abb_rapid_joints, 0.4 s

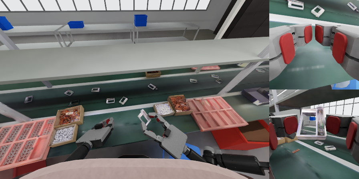R joints -95 56 -164 69 -153 -65 -12, 347 -69 256, 60 78 16, 80 -60 -2, 33. L joints -39 -104 160 -123 80 59 -56, 383 180 150, 76 -15 -63, 3 -96 26, 16. Torso joints 138. Base. Camera 80 2 813, 68 -1 -73, 0 -100 1
T_ROB_R: MoveAbsJ [-94.7,56.5,-164.4,69.4,-152.8,-65.2,-12.3], vmax, fine, tool0;
T_ROB_R: g_MoveTo 32.7;
T_ROB_L: MoveAbsJ [-38.9,-103.9,160.3,-123.0,80.5,59.1,-56.1], vmax, fine, tool0;
T_ROB_L: g_MoveTo 16.0;
Set_torso [137.5];
Set_base [0.0,0.0,0.0];

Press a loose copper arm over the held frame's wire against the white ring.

T_ROB_R: g_MoveTo 23.7;
T_ROB_L: MoveAbsJ [-37.4,-108.0,157.5,-118.2,84.3,58.7,-57.5], vmax, fine, tool0;
T_ROB_L: g_MoveTo 15.9;
Set_base [0.0,0.1,0.0];
